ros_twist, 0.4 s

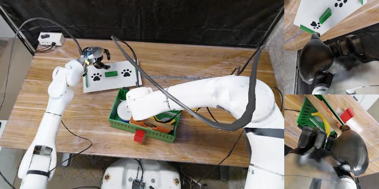R 441 20 172, -39 -12 -91, -92 14 38, 18, tips -25 -148 237, -25 -176 239, -7 -144 142, 13 -146 137, 32 -150 128. L 728 195 176, 16 -36 -92, 98 17 10, 35, tips -35 146 232, -35 190 233, -12 153 144, 5 159 133, 24 162 123. Camera 111 -8 1038, 46 2 -89, 5 -100 0

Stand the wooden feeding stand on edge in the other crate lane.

right_twist: {linear: {x: -0.003, y: 0.002, z: -0.002}, angular: {x: 0.01, y: 0.01, z: 0.00}}
right_gripper: {position: 0.000}
right_thumb: {thumb_x: 0.000, thumb_y: 0.000, thumb_z: 0.000}
right_index: {index_x: 0.000, index_y: 0.000, index_z: 0.000}
right_middle: {middle_x: 0.000, middle_y: 0.000, middle_z: 0.000}
right_ring: {ring_x: 0.000, ring_y: 0.000, ring_z: 0.000}
right_little: {little_x: 0.000, little_y: 0.000, little_z: 0.000}
left_twist: {linear: {x: 0.011, y: 0.007, z: -0.087}, angular: {x: -0.08, y: 0.13, z: 0.06}}
left_gripper: {position: 0.038}
left_thumb: {thumb_x: 0.000, thumb_y: 0.000, thumb_z: 0.000}
left_index: {index_x: 0.000, index_y: 0.000, index_z: 0.000}
left_middle: {middle_x: 0.000, middle_y: 0.000, middle_z: 0.000}
left_ring: {ring_x: 0.000, ring_y: 0.000, ring_z: 0.000}
left_little: {little_x: 0.000, little_y: 0.000, little_z: 0.000}
